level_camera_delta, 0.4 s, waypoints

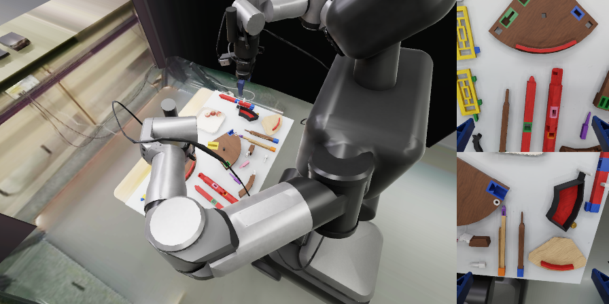R 74 634 704, 3 100 -2, 35 0 94, 102. L -166 670 347, -11 98 19, 54 -10 84, 102. Camera 910, 0 86 51, 100 0 0

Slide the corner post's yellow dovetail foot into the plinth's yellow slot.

R500500501500500500500 L532463470477508485500
